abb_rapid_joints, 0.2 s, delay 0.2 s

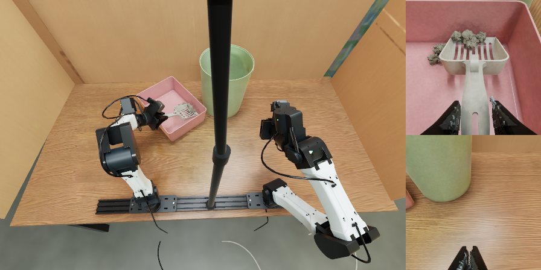R joints 23 40 60 -56 17 14, 222 -211 310, 82 0 -57, 0 -100 -1, 0. L joints 14 97 55 -14 52 50, 395 216 126, 53 -68 -51, -79 -61 0, 21. Camera -189 48 909, 51 -2 -86, -3 -100 0
T_ROB_R: MoveAbsJ [23.0,40.1,60.1,-56.1,17.1,14.3], vmax, fine, tool0;
T_ROB_R: g_MoveTo 0.0;
T_ROB_L: MoveAbsJ [14.0,97.1,54.8,-13.9,51.8,50.1], vmax, fine, tool0;
T_ROB_L: g_MoveTo 21.3;

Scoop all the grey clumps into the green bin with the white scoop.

T_ROB_R: MoveAbsJ [22.9,40.6,60.1,-56.0,17.0,14.3], vmax, fine, tool0;
T_ROB_R: g_MoveTo 0.3;
T_ROB_L: MoveAbsJ [23.0,96.5,49.0,2.4,72.5,44.5], vmax, fine, tool0;
T_ROB_L: g_MoveTo 0.0;
